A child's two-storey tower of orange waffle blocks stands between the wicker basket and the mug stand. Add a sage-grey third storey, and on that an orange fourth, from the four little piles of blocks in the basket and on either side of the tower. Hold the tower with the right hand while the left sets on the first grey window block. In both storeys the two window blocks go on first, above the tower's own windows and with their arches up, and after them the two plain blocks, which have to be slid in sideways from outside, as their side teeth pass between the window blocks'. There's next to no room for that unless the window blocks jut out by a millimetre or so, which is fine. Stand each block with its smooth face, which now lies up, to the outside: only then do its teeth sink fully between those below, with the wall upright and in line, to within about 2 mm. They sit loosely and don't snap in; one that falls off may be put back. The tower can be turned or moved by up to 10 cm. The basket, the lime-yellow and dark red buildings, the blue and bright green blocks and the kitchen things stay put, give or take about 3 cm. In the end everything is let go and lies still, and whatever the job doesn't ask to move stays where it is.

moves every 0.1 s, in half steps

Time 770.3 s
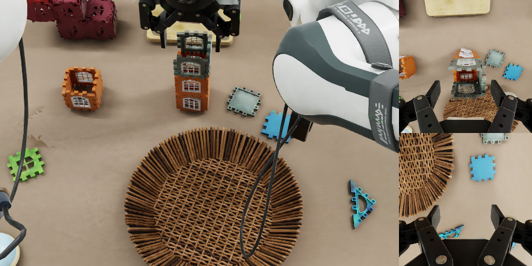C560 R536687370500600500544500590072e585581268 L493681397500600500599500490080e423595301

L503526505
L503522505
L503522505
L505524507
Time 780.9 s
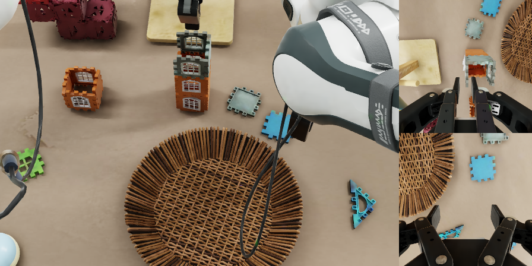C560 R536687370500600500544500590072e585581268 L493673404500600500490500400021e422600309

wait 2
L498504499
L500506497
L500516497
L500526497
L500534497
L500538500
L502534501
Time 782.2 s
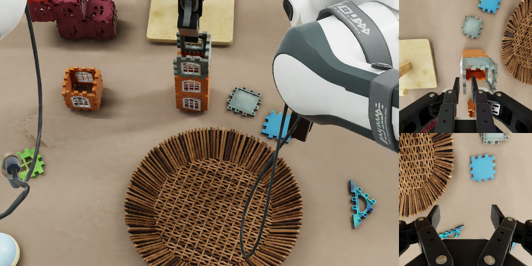C560 R536687370500600500544500590072e585581268 L493679403499600498490498401021e422601309

L502520507
L503518505
L503514505
L503512505
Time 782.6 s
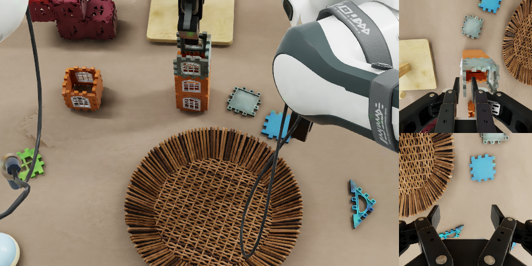C560 R536687370500600500544500590072e585581268 L493681403499600498489498401021e422601310

L502510507
L502508507
L502508507
L500508503
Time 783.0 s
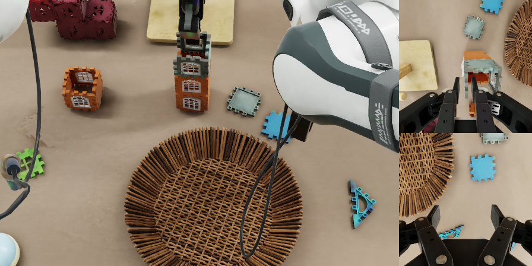C560 R536687370500600500544500590072e585581268 L493681404500600499489499401021e422601310

L499504502
hold
L497496497
L497494497
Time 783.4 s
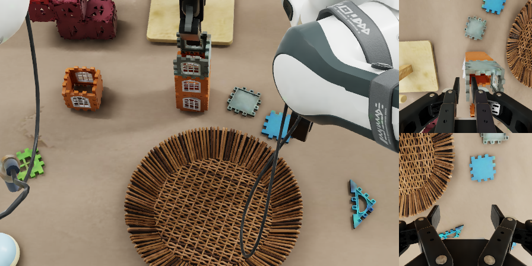C560 R536687370500600500544500590072e585581268 L493682404500600500490500401021e422601310

L497494497
L497496497
L497498497
hold
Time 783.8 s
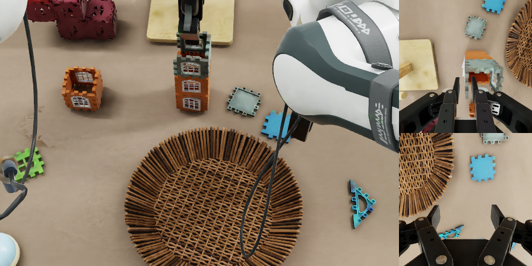C560 R536687370500600500544500590072e585581268 L493682404500600500491500400021e421600309

hold
hold
hold
hold
hold
hold
hold
hold
hold
hold
L503500503
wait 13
L500502500500500500492
L500502500500500500492
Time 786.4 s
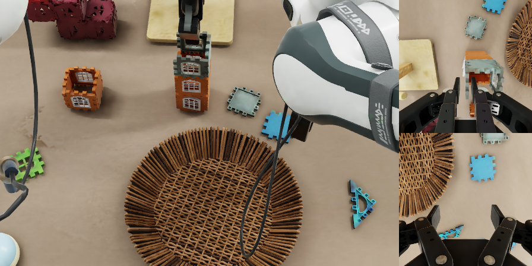C560 R536687370500600500544500590072e585581268 L493682404500600500491500400017e422600309

L500500500500500500493
hold
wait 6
L500500497500500500495
L500500497500500500495
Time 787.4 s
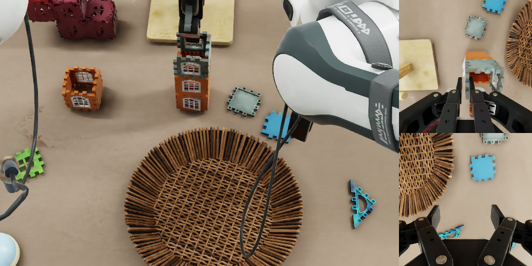C560 R536687370500600500544500590072e585581268 L493682404500600500491500400011e422600309

L500500497500500500495
hold
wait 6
L498500499500500500491
L498500499500500500491
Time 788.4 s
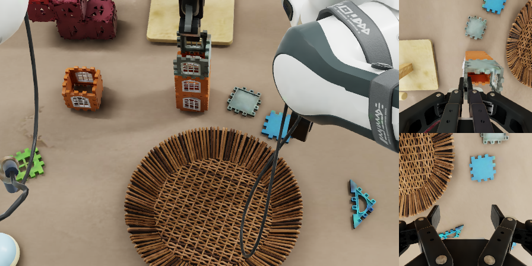C560 R536687370500600500544500590072e585581268 L493682404500600500491500400007e422600309

L498500499500500500492
L498500499500500500494
L498500499500500500494
L498500499500500500494
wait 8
L498500499500500500514
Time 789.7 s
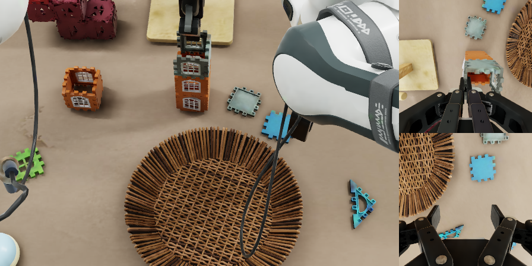C560 R536687370500600500544500590072e585581268 L493682404500600500490500400006e422600309

hold
hold
L499498502500500500492
L500498503500500500489
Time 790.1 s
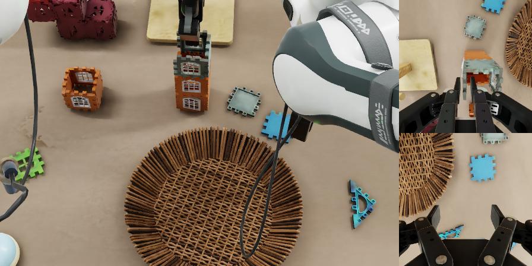C560 R536687370500600500544500590072e585581268 L493682404500600500490500400014e422600309

L500496503500500500490
hold
hold
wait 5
L502500501500500500513
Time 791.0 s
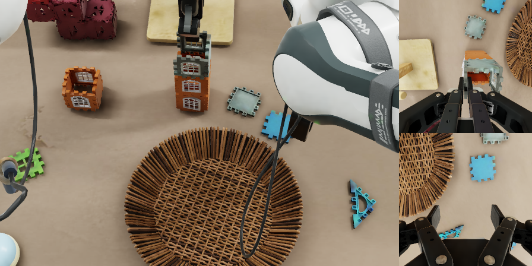C560 R536687370500600500544500590072e585581268 L493682404500600500491500400009e421600309

L502500501500500500513
L502502501500500500512
hold
hold
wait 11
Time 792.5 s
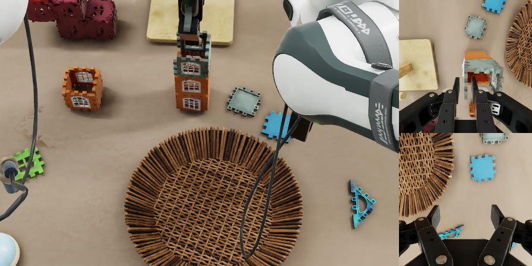C560 R536687370500600500544500590072e585581268 L493682404500600500491500400022e421600309

hold
L500496500
L500492500
L500482500
L500474497
L498460496
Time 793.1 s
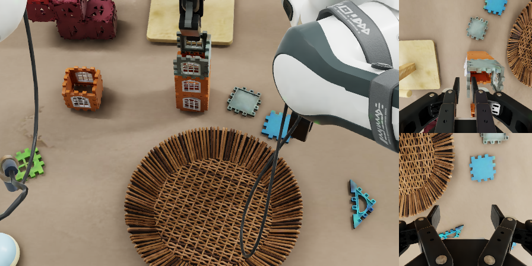C560 R536687370500600500544500590072e585581268 L494679405501600501491501400022e422600309

L496450492
L493444489
L490442487
L474444475496498502500
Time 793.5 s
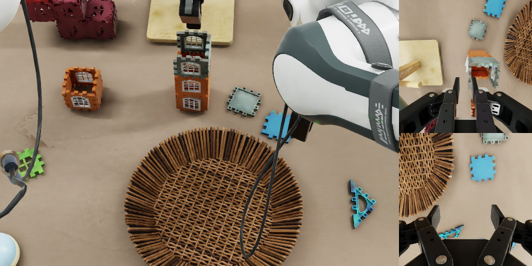C560 R536687370500600500544500590072e585581268 L493673406501600502491502400022e421600308

L457446464496496502500
R495500506 L427444447496476502500
R491500511 L401440431496456502500
R481500529 L377438413496422502500
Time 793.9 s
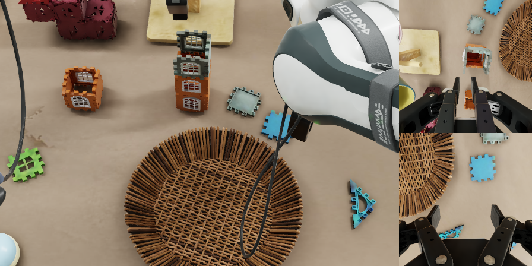C560 R536687370500600500544500590072e585582268 L487665403501600501504501400022e418595303

R469500547 L365438403496396502500
R455500567 L358438395496376502508
R443504580 L358440392496366502508
R437508588 L359444391499362502507
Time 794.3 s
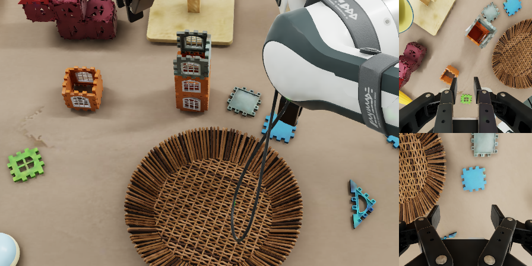C560 R532686377500600503544498590072e584583274 L469655393500600500560500420030e411586288

R434512591 L362446390499360502500
R431522589494500501500 L376452396497366500500
R431530589493502499500 L386458402498372499500
R436546577493502499500 L413470420498398499500
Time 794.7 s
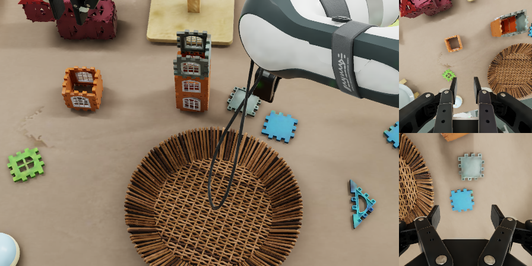C560 R524688388500600502544498590072e583588287 L452646383499600501596501474030e407581273

R441560565493502499500 L437482435498420499500
R453568547 L463496451497452497500
R465570533 L480504465497472497500
R472560524 L489508473497486497500
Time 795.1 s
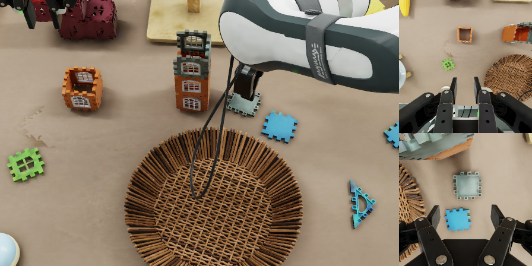C560 R519697393500600499543501590072e580594297 L447644379499600501600501498030e405580266

R478552520 L492506478498492496500
R481540520 L494504479498494496500
R485532518 L493502481
R487522518 L493500484
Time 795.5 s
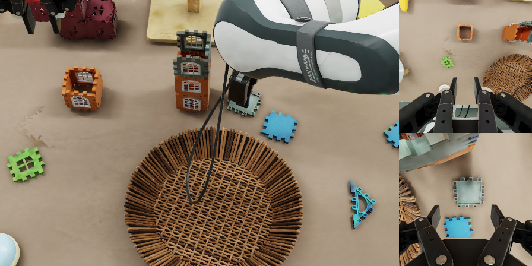C560 R517702394500600498543502590072e579597300 L446645377500600500600500501030e405580265

R489516517 L495500488
R489512517 L498500493
R492510516
R492510516
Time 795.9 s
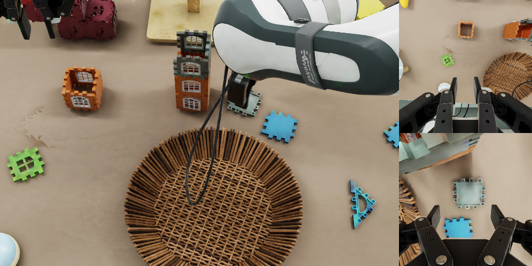C560 R517703394500600498544502590072e579597300 L446645375500600499600500502030e405579263

R492510516 L502502507
R491510514 L502502507
R492508509 L502500507
R496504505 L502500507
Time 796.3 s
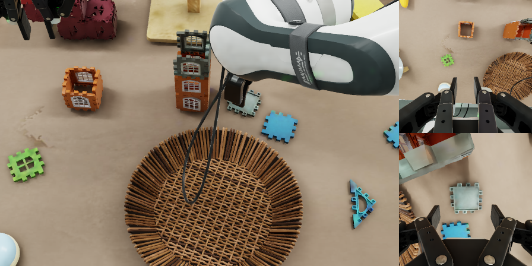C560 R516704395500600499544501590072e578598301 L446645375500600500600500502030e405579263

L502500507
L502500507
R503496500 L502502504
L502502504
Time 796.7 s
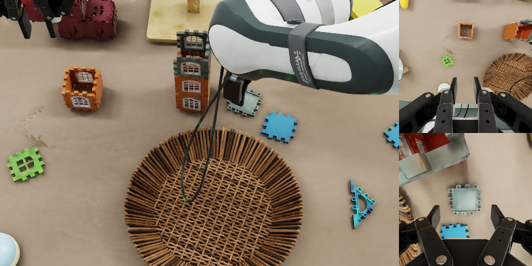C560 R516704396500600500544500590072e578599302 L446645376500600500600500502030e405579263

hold
R503498497
R503498497
R503498497
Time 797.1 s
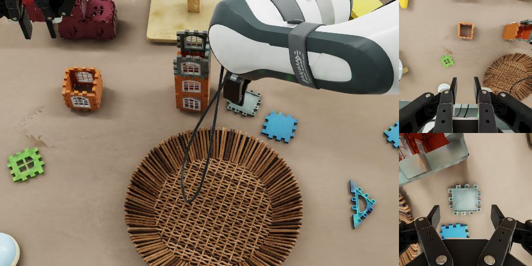C560 R516705396500600500544500590072e578599302 L446645376500600500600500502030e405579263

R503498497
R503498497
R503504497
R503510497
R503522497500498500500
R501534496
R501542496
R500544497
R500540500
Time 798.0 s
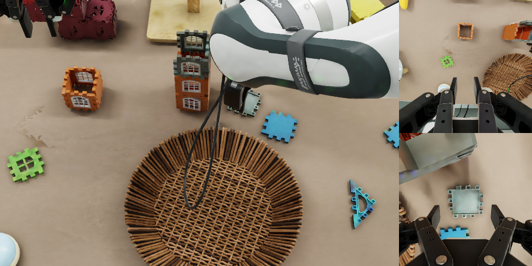C560 R516709395500600499544501590072e578599303 L446645376500600500600500502030e405579263

R499534502
R497530500
R497526500
R498524499
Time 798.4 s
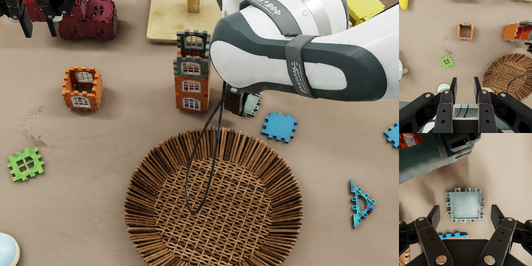C560 R516712396500600499543501590072e577601304 L446645376500600500600500502030e405579263

R498522499
R498520499
R498516499
R498512499
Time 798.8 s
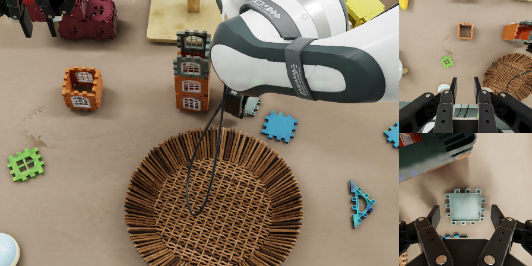C560 R516714396500600499543501590072e577601305 L446645376500600500600500502030e405579263

R498510499
R498508499
R498508499
R498506499500498500460
